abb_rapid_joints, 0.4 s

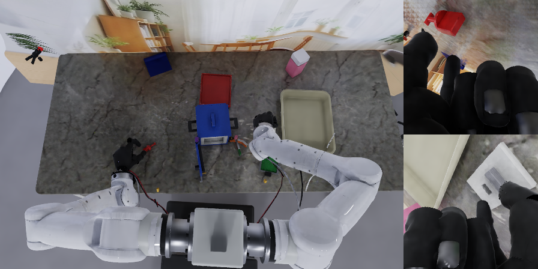R joints -32 -44 -7 -100 -58 40 44, 460 -219 61, -2 -17 -98, -99 15 0, 22, tips -8 -128 210, -1 -151 198, -25 -123 111, 3 -113 108, 6 -116 93. L joints 85 -23 -18 -97 -14 7 68, 352 311 54, 59 -73 -34, 78 62 0, 22, tips 18 139 196, 28 166 187, -4 137 98, 19 125 96, 23 129 78. Camera -14 32 1277, 34 2 -94, 4 -100 0
T_ROB_R: MoveAbsJ [-32.4,-43.6,-6.6,-99.6,-57.7,40.1,44.2], vmax, fine, tool0;
T_ROB_R: g_MoveTo 21.9;
T_ROB_R: Set_thumb [-8.2,-127.9,210.2];
T_ROB_R: Set_index [-0.6,-151.4,198.0];
T_ROB_R: Set_middle [-24.9,-123.0,111.4];
T_ROB_R: Set_ring [3.1,-113.3,107.6];
T_ROB_R: Set_little [5.7,-116.5,92.9];
T_ROB_L: MoveAbsJ [85.1,-22.8,-18.0,-97.2,-14.3,6.7,67.9], vmax, fine, tool0;
T_ROB_L: g_MoveTo 22.2;
T_ROB_L: Set_thumb [17.7,138.7,195.9];
T_ROB_L: Set_index [28.0,166.3,186.7];
T_ROB_L: Set_middle [-4.0,136.9,98.0];
T_ROB_L: Set_ring [19.2,125.1,96.4];
T_ROB_L: Set_little [22.8,128.9,78.3];

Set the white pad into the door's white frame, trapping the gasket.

T_ROB_R: MoveAbsJ [-34.4,-46.1,-6.6,-95.0,-56.8,39.8,41.3], vmax, fine, tool0;
T_ROB_R: g_MoveTo 13.5;
T_ROB_R: Set_thumb [-4.9,-131.4,208.4];
T_ROB_R: Set_index [1.1,-147.1,194.9];
T_ROB_L: MoveAbsJ [84.3,-26.5,-18.0,-94.0,-13.5,7.3,67.2], vmax, fine, tool0;
T_ROB_L: g_MoveTo 15.1;
T_ROB_L: Set_thumb [20.9,141.4,194.2];
T_ROB_L: Set_index [29.3,162.2,183.9];
T_ROB_L: Set_middle [-4.2,137.0,97.9];
T_ROB_L: Set_little [22.9,128.9,78.4];
